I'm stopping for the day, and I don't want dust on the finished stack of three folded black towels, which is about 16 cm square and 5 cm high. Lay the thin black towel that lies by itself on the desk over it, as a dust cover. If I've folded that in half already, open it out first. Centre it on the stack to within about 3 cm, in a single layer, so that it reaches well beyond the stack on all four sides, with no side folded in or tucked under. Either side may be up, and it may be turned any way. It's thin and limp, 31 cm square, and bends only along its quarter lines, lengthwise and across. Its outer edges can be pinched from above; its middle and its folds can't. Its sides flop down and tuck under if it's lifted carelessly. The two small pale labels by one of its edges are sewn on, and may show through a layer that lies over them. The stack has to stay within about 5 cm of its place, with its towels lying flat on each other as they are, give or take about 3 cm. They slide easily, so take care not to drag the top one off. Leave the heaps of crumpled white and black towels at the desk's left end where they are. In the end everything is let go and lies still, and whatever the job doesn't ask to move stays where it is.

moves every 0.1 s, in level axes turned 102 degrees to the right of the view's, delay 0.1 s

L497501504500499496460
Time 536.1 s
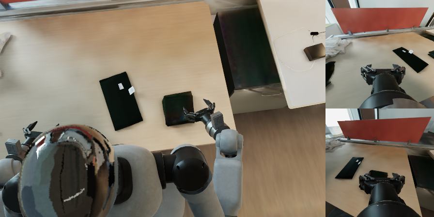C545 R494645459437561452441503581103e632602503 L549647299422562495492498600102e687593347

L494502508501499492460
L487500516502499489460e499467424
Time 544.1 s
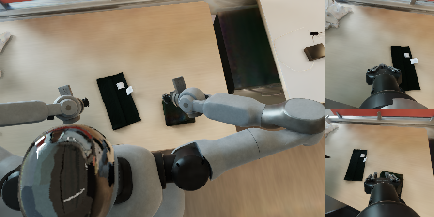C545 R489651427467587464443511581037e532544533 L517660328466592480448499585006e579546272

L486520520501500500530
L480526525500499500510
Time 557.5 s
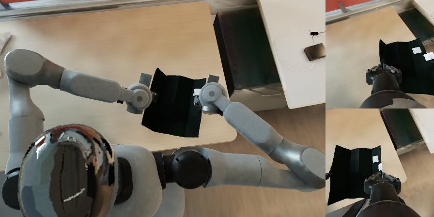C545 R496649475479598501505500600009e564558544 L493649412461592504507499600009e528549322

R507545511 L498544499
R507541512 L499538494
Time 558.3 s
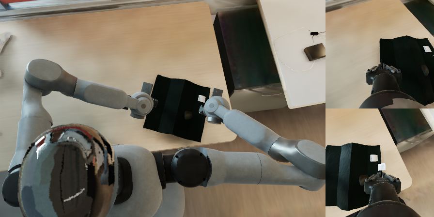C545 R497676481480598500507501600009e558555543 L493677408462592504506499600009e528562325

R504513498 L498510503
R503506500 L498503501
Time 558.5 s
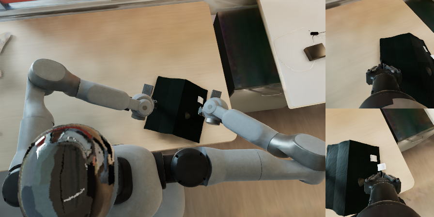C545 R497679481480598501507501600009e555555542 L493679408462592503507499600009e527562327

R503502499 L498499501
R504502499 L498499501
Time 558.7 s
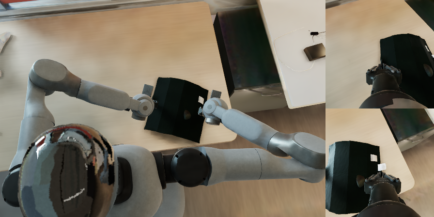C545 R497679481480598501507501600009e555555542 L492679408462592503507499600009e527563327

R504501498 L498499501
R504501498
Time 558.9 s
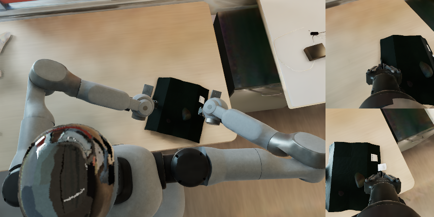C545 R497679481481598501507501600009e555555542 L492679408462592503507499600009e527563327

R503501498
R502501498
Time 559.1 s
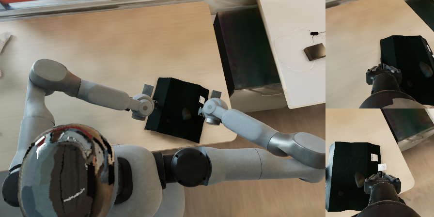C545 R498679481481598501507501600009e554555542 L492679408462592504507499600009e527563327

R502500498
hold
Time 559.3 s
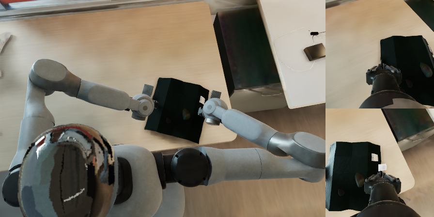C545 R498679481481598500507501600009e554555542 L492679408462592504507499600009e527563327

hold
hold
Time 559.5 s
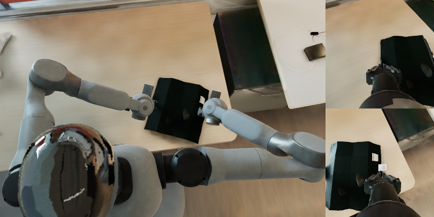C545 R498679481481598500507501600009e554555542 L492679408461592504507499600009e527563327

hold
hold
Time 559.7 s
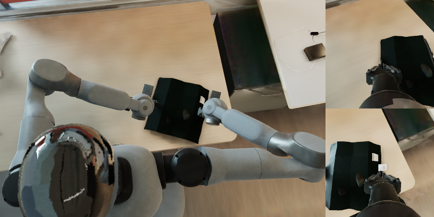C545 R498679481481598500507501600009e554555542 L492679408461592504506499600009e527563327

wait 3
R500500500500500500528 L501500501500501500529
R500500500500500500528 L501500501500501500529
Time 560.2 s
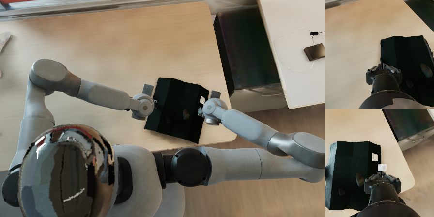C545 R498679481481598500507501600012e554555542 L492679408461592504507499600012e527562327

R499500501500500500523 L501501500500501500523
R499500501501500500507 L502501500500500500507
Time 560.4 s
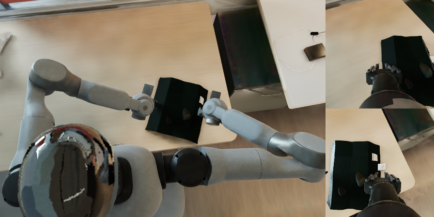C545 R498679481481598500507501600034e554555542 L492679409461592504507499600035e527562327

L502501499
L502501500
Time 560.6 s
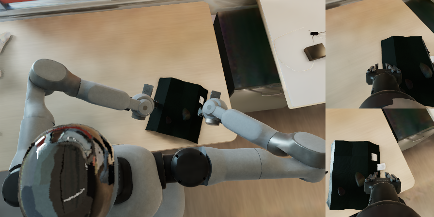C545 R498679481481598501507500600035e554555542 L492679408461592504507499600036e527562327

hold
R500491504 L501491496
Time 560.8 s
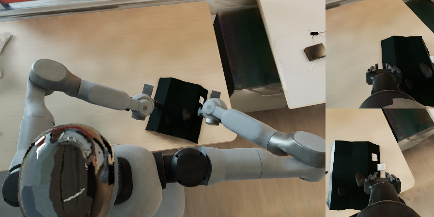C545 R498679481481598501507500600035e555555542 L492679408461592504507499600036e527562327

R500481507 L500481492
R503466511499500501535 L502466487501500500534
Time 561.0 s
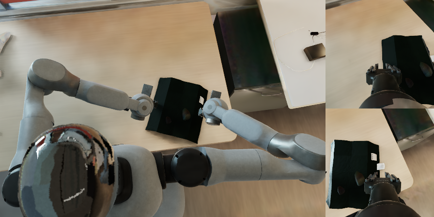C545 R499676483482598502506500600035e560555543 L492676406461592503507499600036e528560324

R508457513499500501535 L508458483501501500534
R520456513499501501526 L521456479500501500525
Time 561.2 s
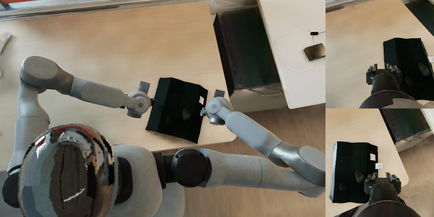C545 R502668486483599501506500600062e571557544 L493668402462592504506499600064e529555319

R528457511499501502508 L531457477500501500507
R534461509 L536461478
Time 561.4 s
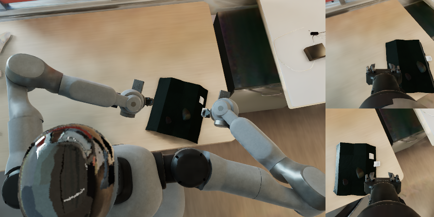C545 R507660489482598501506500600069e586558544 L499660397462592503506499600070e532549313

R535464509e555468489 L535464479
R527473507e535457491 L529474486e517489476
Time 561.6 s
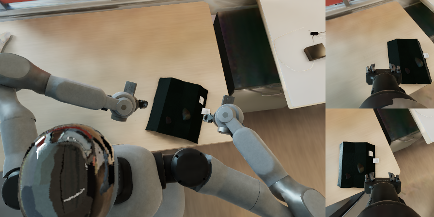C545 R514653490481598499507502600069e597554542 L506653392462592503506499600070e536544307

R521481507 L520481490e513494482
R510490504 L510490496
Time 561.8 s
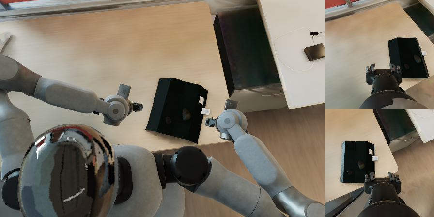C545 R518649491481598500507501600069e602547540 L510649389462592504507499600070e539543303

R504496502 L503495500
L500498501
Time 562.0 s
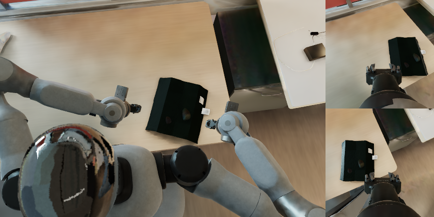C545 R519648492481598500507501600069e604545539 L511649389462592504507499600070e540542302

L499498501
L499498501
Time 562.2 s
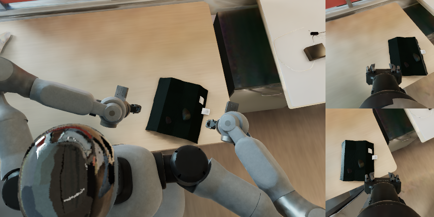C545 R519648492481598500507501600069e604544539 L511648389462592504507499600070e540542302

L499498501
hold
hold
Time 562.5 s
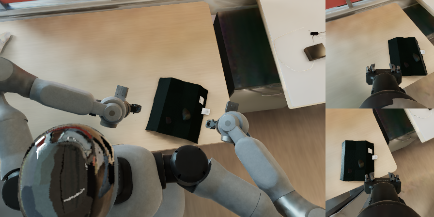C545 R519648492481598500507501600069e604544539 L511648389462592504507499600070e540542302

hold
hold
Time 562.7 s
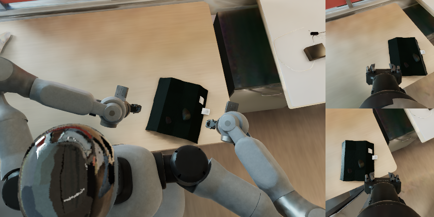C545 R519648492481598500507501600069e604544539 L511648389462592504507499600070e540542302

hold
hold
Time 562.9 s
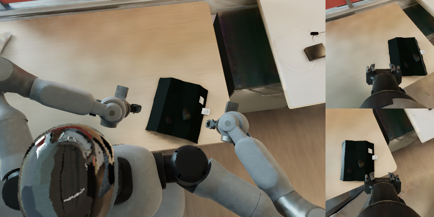C545 R519648492481598500507501600069e604544539 L511648389462592504507499600070e540542302

hold
hold
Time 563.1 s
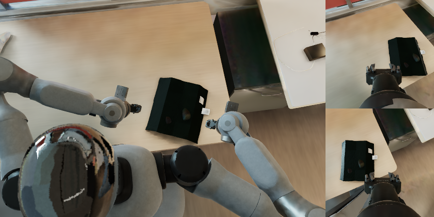C545 R519648492481598500507501600069e604544539 L511648389462592504507499600070e540542302

hold
hold
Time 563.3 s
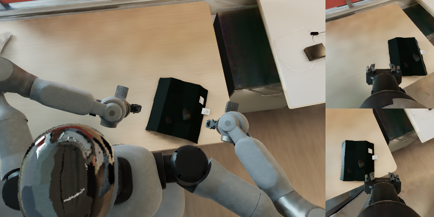C545 R519648492481598500507501600069e604544539 L511648389462592504507499600070e540542302

hold
hold
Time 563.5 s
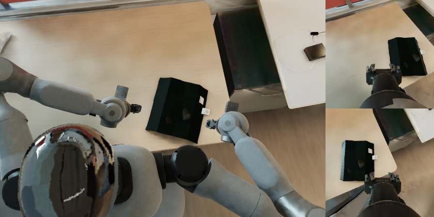C545 R519648492481598500507501600069e604544539 L511648389462592504507499600070e540542302

done
